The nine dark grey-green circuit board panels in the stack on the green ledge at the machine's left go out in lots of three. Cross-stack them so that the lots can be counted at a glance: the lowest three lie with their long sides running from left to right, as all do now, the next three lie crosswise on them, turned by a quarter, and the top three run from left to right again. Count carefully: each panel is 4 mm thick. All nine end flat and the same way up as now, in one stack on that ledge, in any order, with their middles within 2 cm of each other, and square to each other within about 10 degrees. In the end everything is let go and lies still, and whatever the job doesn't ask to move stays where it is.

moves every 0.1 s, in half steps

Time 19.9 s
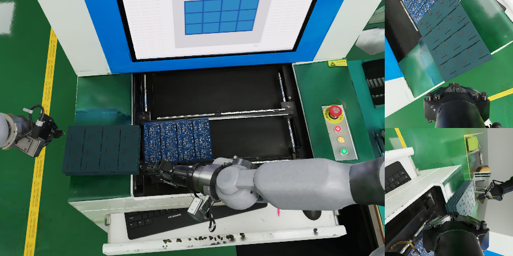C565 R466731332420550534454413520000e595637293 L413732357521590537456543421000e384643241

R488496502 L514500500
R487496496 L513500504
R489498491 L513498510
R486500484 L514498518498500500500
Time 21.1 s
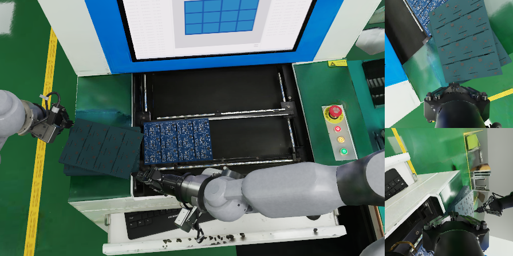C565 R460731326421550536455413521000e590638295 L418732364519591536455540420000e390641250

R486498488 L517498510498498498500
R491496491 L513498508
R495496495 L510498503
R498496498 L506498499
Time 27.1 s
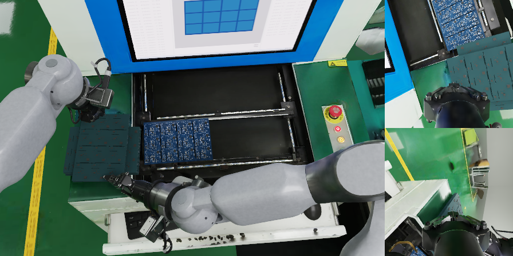C565 R445725324423550540456413523000e579638298 L438727368508597524477525406000e406634266

R548500512500494500500 L436488476510512499500
R528500498498494500500 L460490485508508499500
R530502500 L460490487508508497500
R538502501500492500500 L447492483510512497500
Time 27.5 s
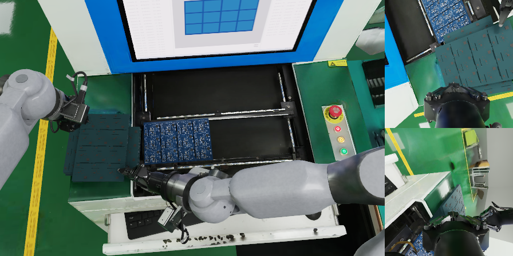C565 R454725328422550539456413522000e587636295 L427727363511595528470530409000e397635257

R549502508500492500500 L433492480512512497500
R528502498 L462492489508508499500
R524504499 L465492490508508499500
R528506498498494500500 L462492489510514497500
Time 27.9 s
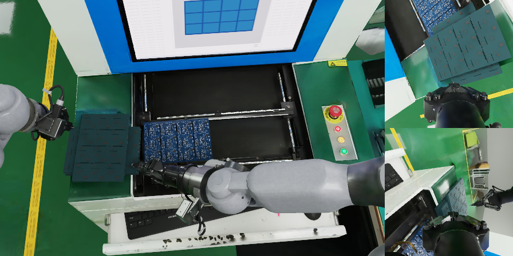C565 R463725331422550537455413521000e594636292 L418728358515594531464534413000e390638248

R531506502498494500500 L452496488510510497500
R511502495 L475494497508504499500
R501512492 L492502503508506499500
R496522486500494500500 L497512506508510499500
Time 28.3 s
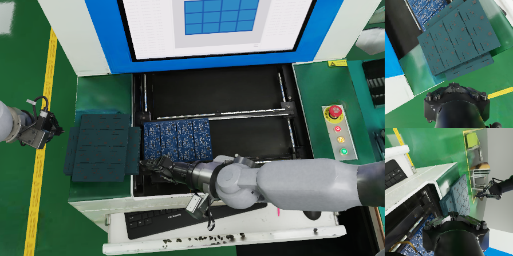C565 R467727333421550537455413521000e598636291 L413729357518592534460539417000e386641243

R498526486498494500500 L492518503508510497500
R496520486498494502500 L494514503506508497500
R495514489498494502500 L494510503506506499500
R494510487 L499500506
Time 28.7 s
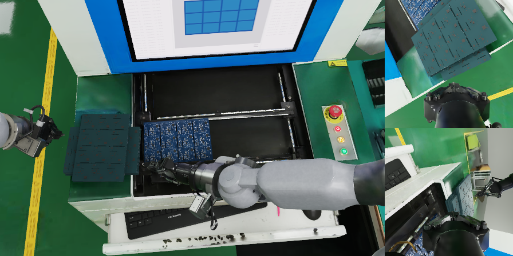C565 R468731334421550535454413520000e598639292 L412733356520591536456542420000e385643241

R492508487 L501502504
R492512485 L503504508
R492514485 L501508506
R490510485 L499506506
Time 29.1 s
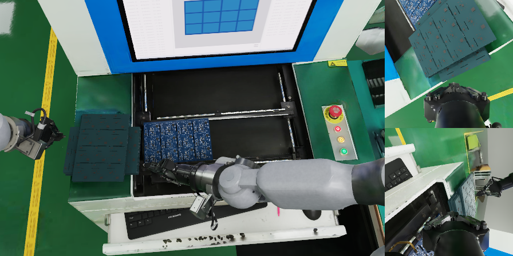C565 R468733334421550535454413520000e597640293 L412735356520591536456542421000e385644241

R490506485 L499500508
R492502485 L499494508
R492500485 L499492508
R490498485 L499492508
R490498485 L499492508
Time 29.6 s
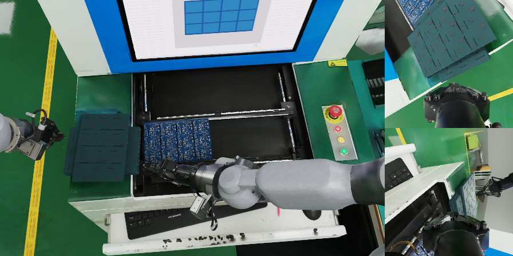C565 R468734334421550535454413520000e597640293 L412736356520591536456542421000e385644241

R490498485 L499492508
R492498487 L501494506
R495498491 L502496502
R495498495
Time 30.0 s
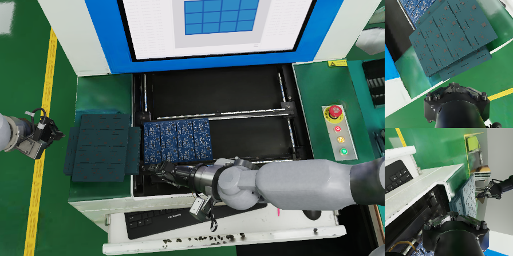C565 R467734332420550534454413520000e597640293 L412735357520591537456542421000e385644241

R498500496
hold
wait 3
R496500501 L504500501
R492500501 L508500501
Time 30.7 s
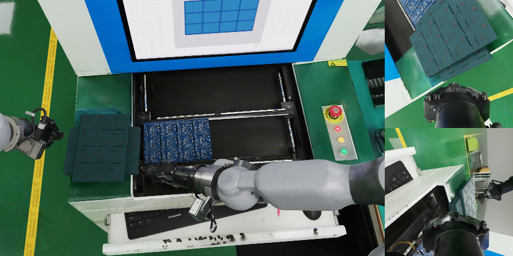C565 R466734331420550533454413520000e596640294 L412735357520591537456542421000e385644242

R488500502 L512500500
R489500505 L514500500
R490500499 L513498506
R491500495 L512498513
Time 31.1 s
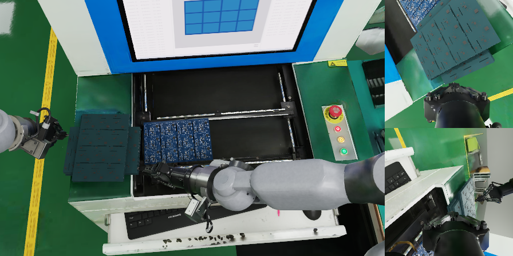C565 R464734331420550534455413520000e594641295 L414735357520591537455542421000e385643243

R488500485500502500500 L515500520498498500500
R483500478 L519502526
R481500474500502500500 L523502525
R481498480 L521504520496500499500
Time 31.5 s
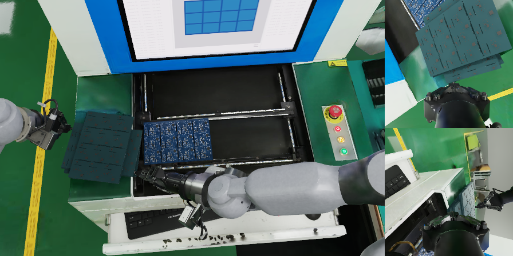C565 R461734328421550535455413521000e592641295 L417734362519591537455541421000e388642248

R484498482 L520502516
R491498491 L515502508
R491498495 L513504504
R489498495 L515504506
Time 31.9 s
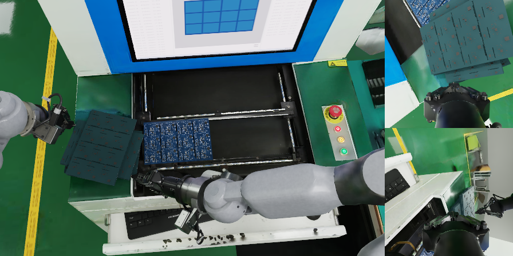C565 R459734326421550535455413521000e591641296 L418734365519591536455541421000e390641251

R489498493 L519504508
R489498493500502500500 L519506508
R489498493 L517506506
R493498495 L512506502
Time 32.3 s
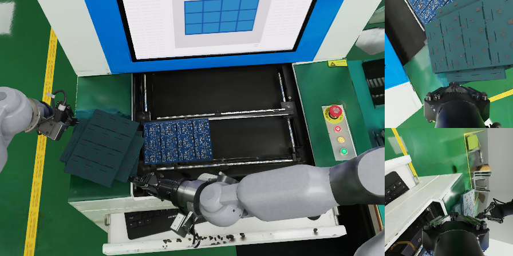C565 R457734324421550536455413521000e589642297 L421734367519591536455541421000e392641253

L508506499
L506506497
L506506497
L506506497
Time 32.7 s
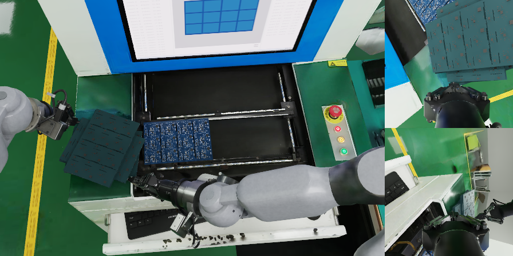C565 R457734324421550536455413521000e589642297 L421734367519591536455541420000e392641253

L506506497
L505506495
L503506496
L503504496
L503504496
L503504496
L501504496
L501504496
L501504496
L501504496
L501504496
L501504496
L501504496
L498502498
R502498500 L494500501
R502500500 L488500502
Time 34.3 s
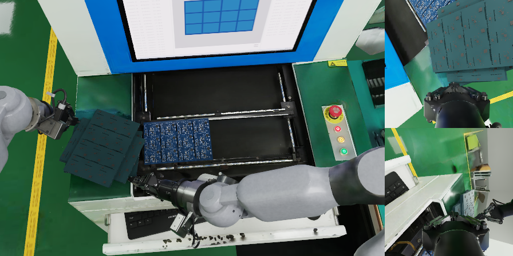C565 R457734324421550536455413521000e589642297 L421734367520591536455541420000e392641254

R504500499 L482502502
L480504503
R502502498 L482508500
R502504498 L484512498
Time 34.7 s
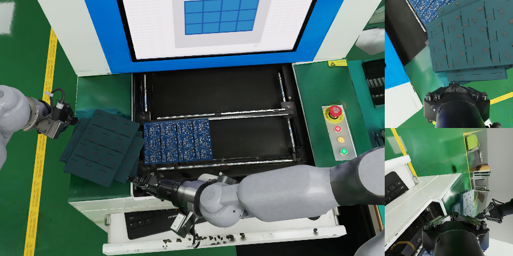C565 R457734324421550536455413521000e589642297 L421734367521591536455541421000e392642254

R502504498 L484512498
R502504498 L483512496
R502504498 L483510496
R502504498 L483510496
L483510496
L483510496
L483510496
L483510496
L483510496
L483510496
L483510496
L483510496
L483510496
L490496497
L494482499
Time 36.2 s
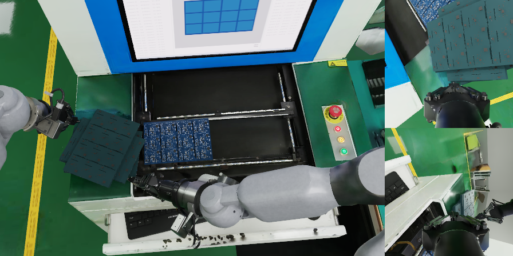C565 R458734324421550536455413521000e589642297 L421734367521591535455541420000e392642254

L486484500
L478488505
L479490507
L483496506
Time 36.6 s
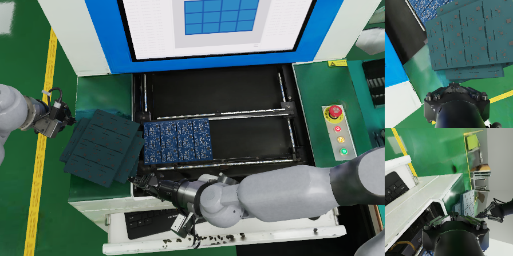C565 R458734324421550536455413521000e589642297 L419734367520592534455540420000e392641254

L486502504
L488504503
L488504503
L490506503
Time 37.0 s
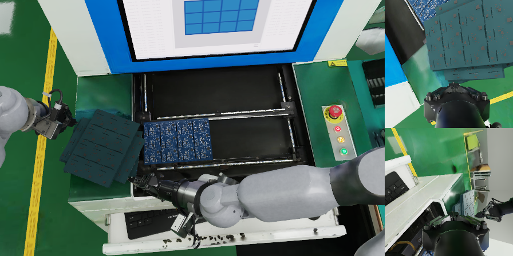C565 R458734324421550536455413521000e589642297 L419735367521592535455540420000e392642254

L490504503
L490500503
L490496503
L490496503
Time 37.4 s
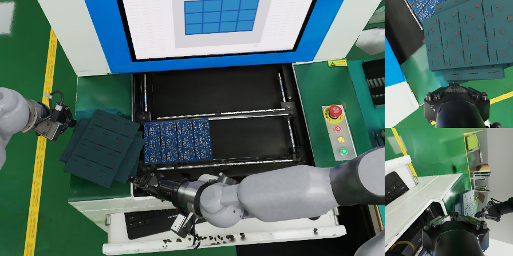C565 R458734324421550536455413521000e589642297 L419736366521592535455540420000e392642254

L490496503
L491494505
L493494505
L495496505
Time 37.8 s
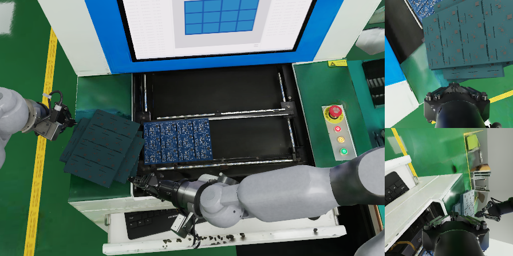C565 R458734324421550536455413521000e589642297 L418736367520592535455540420000e392642254

L496498502
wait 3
R498500502 L508498497
L513498494
R498500502 L517500494
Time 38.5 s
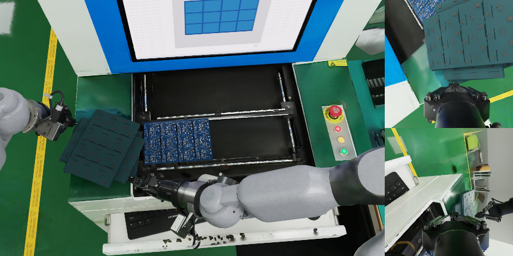C565 R457734324421550536455413521000e589642297 L419736367519591536456540420000e392642253

R497500504 L515502494
R492500499 L520502501498500500500
R487498494 L525502505
R478496489500502500500 L536502514494496501500
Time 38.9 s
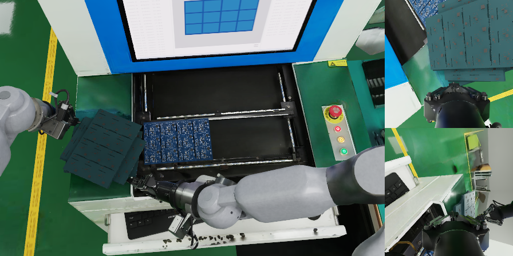C565 R456735323422550536454414522000e587642298 L421735368517592535456539419000e393641255

R474496487 L540502515492490501500
R465494482500502502500 L551502518490488501500
R464494486500504502500 L552504516488484502500
R460492487 L556504513488484502500
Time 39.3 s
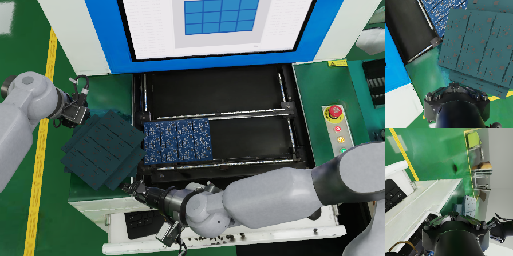C565 R450736320422551537454414523000e581644300 L429735372511594531465533412000e400639263

R461492493502504502500 L558504509490484501500
R462492499 L557504505488484502500
R460490499500504502500 L561506500486484502500
R461490507 L560506496488482502500
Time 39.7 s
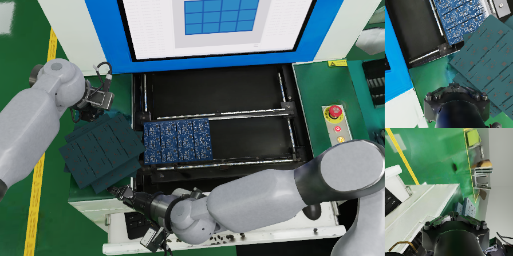C565 R442736318423551539455414524000e574646302 L439735374505597526476526406000e409637271

R461492507 L559506490488482500500
R477494509 L537508491492492499500
R481494512502504502500 L535510490492494499500
R477494513 L534510484490490499500
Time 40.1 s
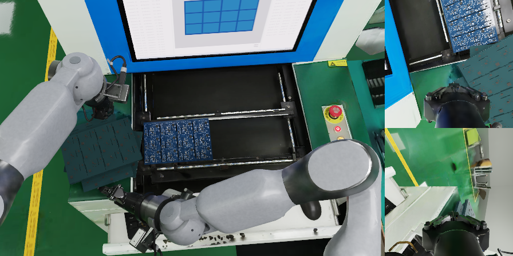C565 R437735318424551540455414524000e570648303 L445734374502598522485522404000e414636275

R475492511 L542508483490490497500
R485494510 L528510486492494497500
R489494511 L522510485494498499500
R489494511 L522510483
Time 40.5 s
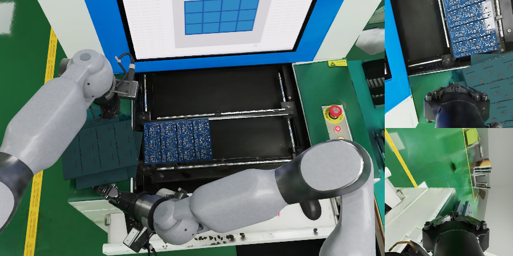C565 R434735319424550540456414524000e567648303 L449734373501598519489519402000e417636276

R487494512500504502500 L526510481494498499500
R489494511 L526510481494498497500
R489494511 L526508483494498497500
R488494514 L524508483494498499500
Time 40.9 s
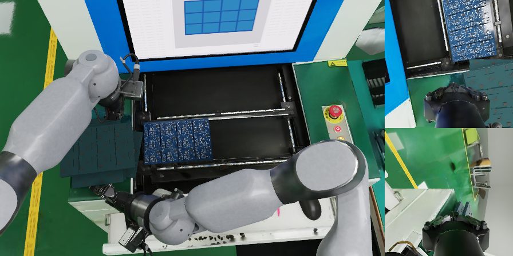C565 R432735319424550541456414525000e565649303 L452734371501599517491517402000e418636277

R492494513 L520508485
R495494509 L513506492
R499494506 L507504493
R499494506 L507504493
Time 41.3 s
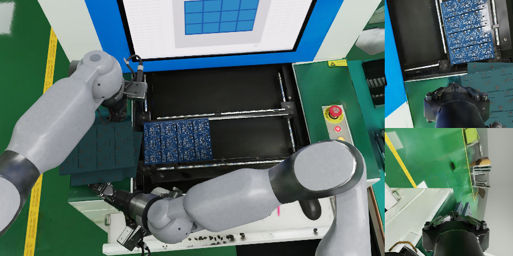C565 R432735320424550541456414525000e564649303 L453735370501599516491516402000e419636277

R499496506 L505504495
R499496506 L504504498
R499496504
R498496502
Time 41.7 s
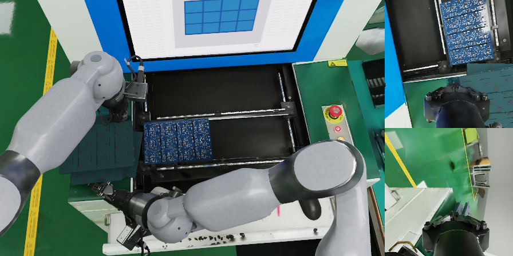C565 R431735320424550541457413525000e564649303 L454735370501599515491515402000e419636278

hold
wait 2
R501490490 L503490508
R501480478 L506480517
R505458477500496500500 L496458519501498494500
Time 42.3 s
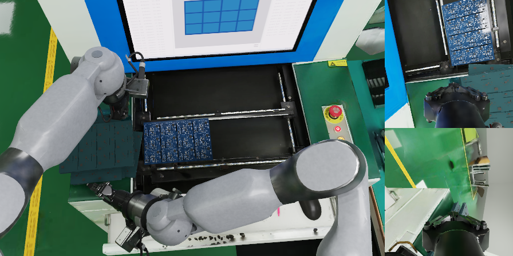C565 R432731319424550542457413525000e566647303 L455733371502599515491515401000e420635278

R511444478500494500500 L483440512501496490500
R528458494 L452452506502496488500
R540486495500494498500 L434476500502496488500
R534504498498494496500 L443494495501496492500
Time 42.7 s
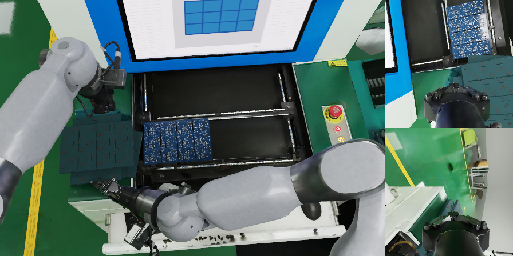C565 R436724319423549540457413523000e572642300 L447726371509598515494516401000e415635274

R534504500 L445496495501498494500
R542506501500496500500 L436496492501498494500
R549506504 L420496492499496494500e471500476
R530506500 L447496497e486496486
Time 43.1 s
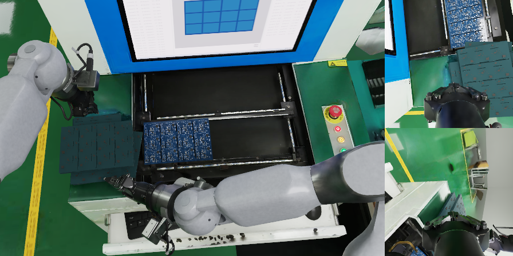C565 R445724321422549539456413522000e581639298 L434726369513598515496515401000e408636270

R528506498500496498500 L445496497501496496500
R538506499500494498500e532482484 L437498494501498492500
R549508506 L418498492501496492500
R530506500 L449502494
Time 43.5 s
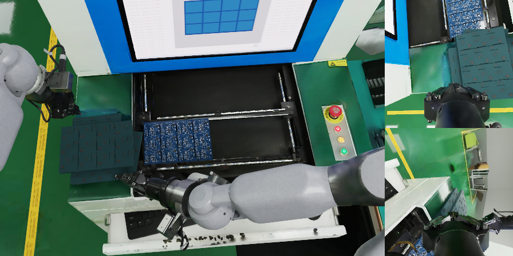C565 R452724323422549538456413521000e587637296 L423726368518597515498516401000e404638267

R528510498498496498500 L451504496499496494500
R532510498498494500500 L449506494499498492500e491506495
R533512504 L443506495501496492500e491504495
R518524496498496498500 L461516497501498494500
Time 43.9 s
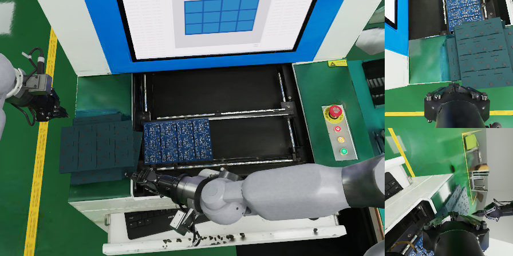C565 R458725324421549536455413521000e592637294 L415727367523596515500516401000e402640266

R509530493 L478524501501498496500
R508532497 L488530500499498496500
R505528495500498500500 L492524499499498496500
R503522496 L490518501499498496500
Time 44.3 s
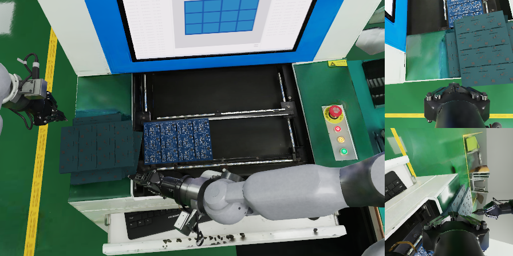C565 R459730324420549535455413520000e592639295 L413732366526595515501515401000e401643266

R503516496 L494508501
R499514494 L496508501
R499518494 L498510500
R501522494 L498516500
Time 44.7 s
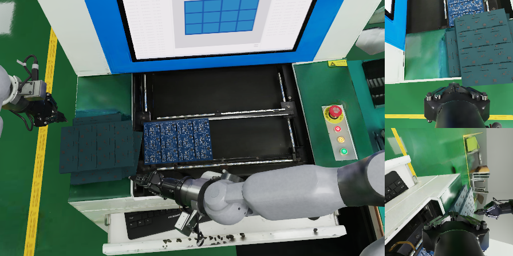C565 R459732324420549535455413520000e592641296 L412734367526595515502515401000e401644267

R501520496 L496516501
R501514494 L496510499e504492501
R501508494 L496504501e504490499
R499506494 L496498501
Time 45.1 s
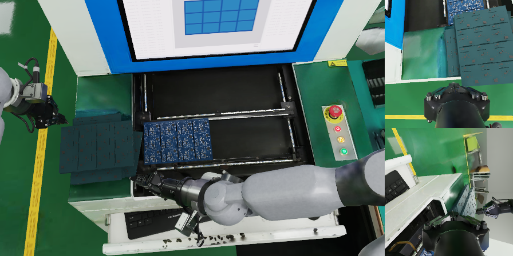C565 R459733324420549535455413520000e591642296 L412736366527595515502515401000e402644267

R499506494 L498496502
R501506494 L496498502
R501504496 L496498502
R499504496
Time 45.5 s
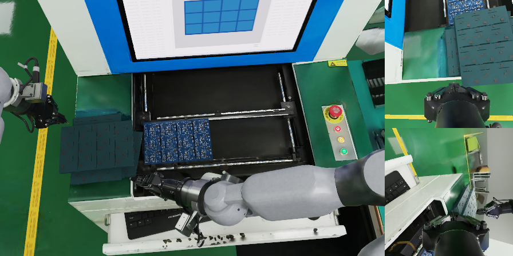C565 R459734324420549535455413520000e591642296 L412736366527595515502515401000e402644267

R499502496
hold
hold
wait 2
L506500499
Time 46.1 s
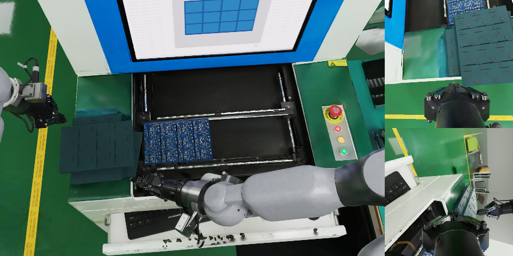C565 R459734324420550534455413520000e591642296 L412736367527595515502515401000e402643267

R498500500 L514498498
L516500498
R496500501 L514502498
R496500502 L512502498
